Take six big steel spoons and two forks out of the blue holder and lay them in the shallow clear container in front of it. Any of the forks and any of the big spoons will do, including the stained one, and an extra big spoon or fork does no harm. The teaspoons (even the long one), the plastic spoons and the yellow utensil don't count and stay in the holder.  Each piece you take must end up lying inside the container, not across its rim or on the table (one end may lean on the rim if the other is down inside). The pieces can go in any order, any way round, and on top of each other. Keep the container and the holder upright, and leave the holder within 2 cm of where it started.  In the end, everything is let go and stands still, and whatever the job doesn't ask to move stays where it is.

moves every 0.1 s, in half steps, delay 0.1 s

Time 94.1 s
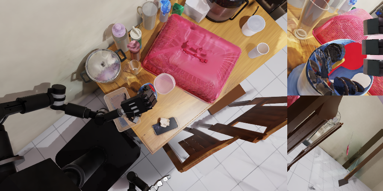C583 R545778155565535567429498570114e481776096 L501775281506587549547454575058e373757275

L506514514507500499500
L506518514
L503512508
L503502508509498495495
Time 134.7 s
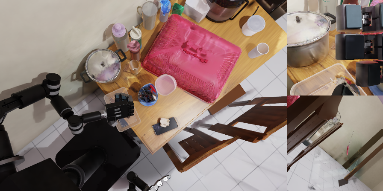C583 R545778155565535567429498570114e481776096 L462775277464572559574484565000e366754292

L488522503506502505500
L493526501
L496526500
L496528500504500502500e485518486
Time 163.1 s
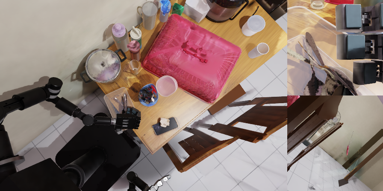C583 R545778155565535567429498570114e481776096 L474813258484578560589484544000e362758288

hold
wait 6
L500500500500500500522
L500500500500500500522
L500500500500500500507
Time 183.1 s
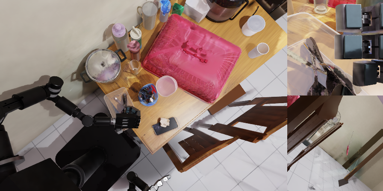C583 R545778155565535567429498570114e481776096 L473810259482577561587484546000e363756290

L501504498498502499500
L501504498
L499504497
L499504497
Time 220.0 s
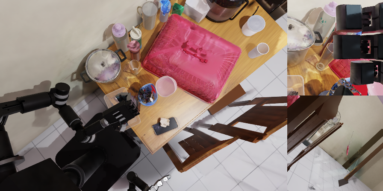C583 R545778155565535567429498570114e481776096 L477744275485579559540451577000e379751278

L480500490502500505500
L480508495502500505500
L480514495502502505500
L478516494502502505500
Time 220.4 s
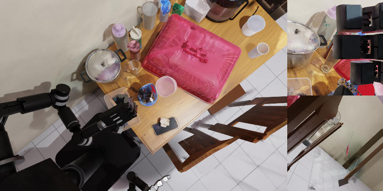C583 R545778155565535567429498570114e481776096 L473745272482578560542451576000e378752277

L478518496504500506500
L478518496504500506500
L478516494502502505500
L478516494502502505500
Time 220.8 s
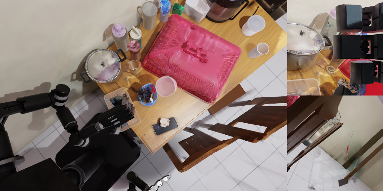C583 R545778155565535567429498570114e481776096 L468749271479575562545451575000e376754277

L486510497
L491514500500500504500
L491522500502500505500
L489526499502500505500
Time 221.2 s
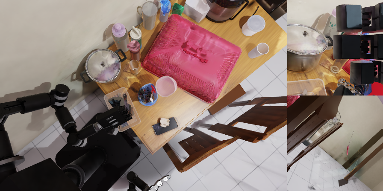C583 R545778155565535567429498570114e481776096 L465752271477574563547452574000e374755277

L489526499502500505500
L490526502502502505500
L490526502502502505500
L490526502504500506500
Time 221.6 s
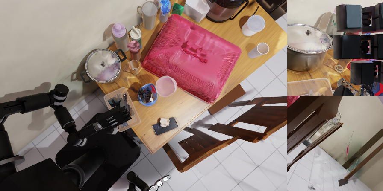C583 R545778155565535567429498570114e481776096 L463758271474572564550453573000e372757278

L494518499
L494518499501500503500
L493524501502502505500
L493528501502502505500
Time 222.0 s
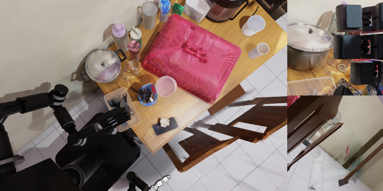C583 R545778155565535567429498570114e481776096 L461762271472570565551454572000e370758278

L493526501502500505500
L490526502502500505500
L490526502502500505500
L493528501502502505500
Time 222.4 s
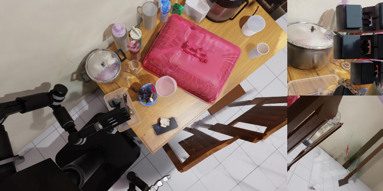C583 R545778155565535567429498570114e481776096 L459768271469568566554455571000e368759279

L496518500
L495518502503500504500
L495524502
L496528500501500503500
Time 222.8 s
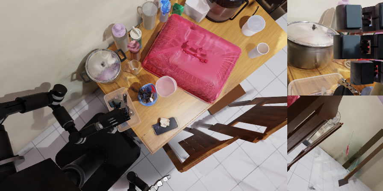C583 R545778155565535567429498570114e481776096 L458773271468567567555455570000e366760279

L496526500502500505500
L493526501
L495522502501502503500
L497522501
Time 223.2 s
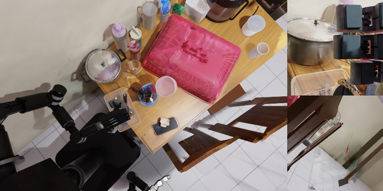C583 R545778155565535567429498570114e481776096 L457778271466565568557456570000e364761279

L500526500
L498528499
L497522501
L500522500
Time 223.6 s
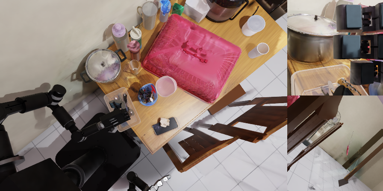C583 R545778155565535567429498570114e481776096 L457784271466565568557457570000e363762279

L504524497499502502500
L504526495
L502518496
L506514492496506503500
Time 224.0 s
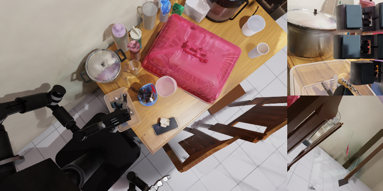C583 R545778155565535567429498570114e481776096 L457789271466565568558457569000e362762279

L515514487494510504500
L516516486494512504500
L516516486494512504500
L511510492496506503500
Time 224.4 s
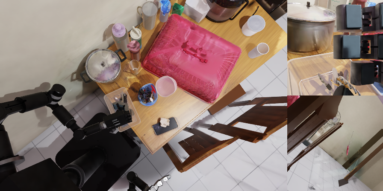C583 R545778155565535567429498570114e481776096 L460792268470567568564462566000e362761281

L511510492496506503500
L512516488494510504500
L515518487494510504500
L515518487494510504500
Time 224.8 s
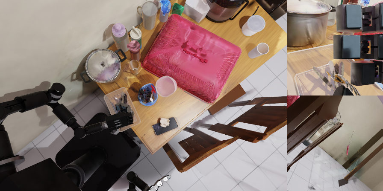C583 R545778155565535567429498570114e481776096 L463795265473569567569466563000e362761282

L511510492496506503500
L510512494496506503500
L513518491494510504500
L514520489494512504500
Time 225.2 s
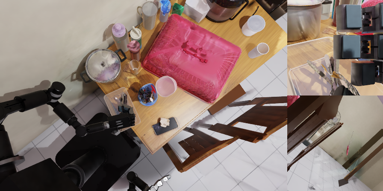C583 R545778155565535567429498570114e481776096 L466798263475571566574470560000e363760284

L514518489494510504500
L510512494496506503500
L509512495496506503500
L509516495494508504500
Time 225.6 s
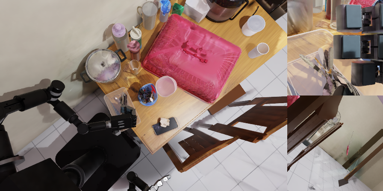C583 R545778155565535567429498570114e481776096 L468802261478573565578474556000e363759286

L509516495495508502500
L509514495496506503500
L509512495496506503500
L508510497496506503500
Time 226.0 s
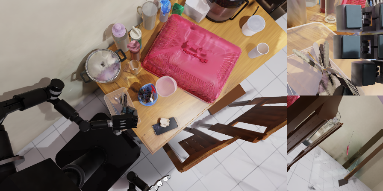C583 R545778155565535567429498570114e481776096 L470805260480575563582478553000e363758287

L505508498
L504508497497504501500
L504510497497506501500
L505508498497504501500
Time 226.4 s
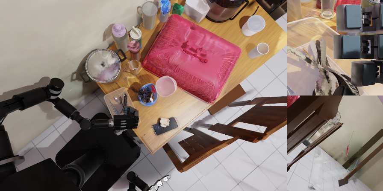C583 R545778155565535567429498570114e481776096 L471807259481576562584480550000e363757288

L504508500497504501500
L503508499
L503506499499502502500
L503504499499504502500
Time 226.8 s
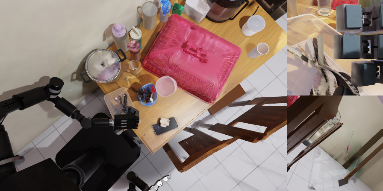C583 R545778155565535567429498570114e481776096 L472809259482577562586481548000e363756289

L503504499
L503504499497502501500
L503504499
L503504499
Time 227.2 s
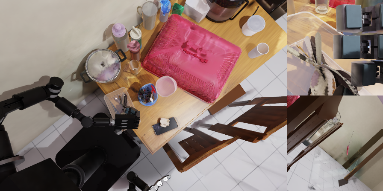C583 R545778155565535567429498570114e481776096 L472810258483577561587483546000e363756290

L503504499499502502500
L502506501
L502504501500502500500
L503504499498502499500
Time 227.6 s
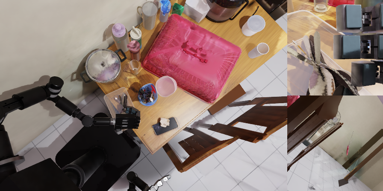C583 R545778155565535567429498570114e481776096 L473811259483577561587484546000e364756290

L503504499497502501500
L500504500
L501504498499502502500
L503504499
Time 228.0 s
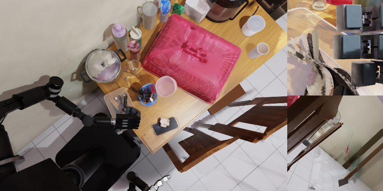C583 R545778155565535567429498570114e481776096 L473811258483578560588485545000e364756290

hold
hold
hold
hold
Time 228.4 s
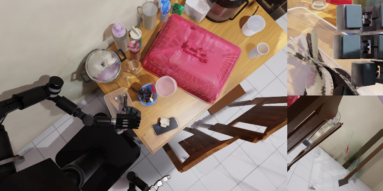C583 R545778155565535567429498570114e481776096 L474812258483578560588485544000e364755290

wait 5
L500500500500502500522
L500500500500502500522
L500500500500500500507
hold
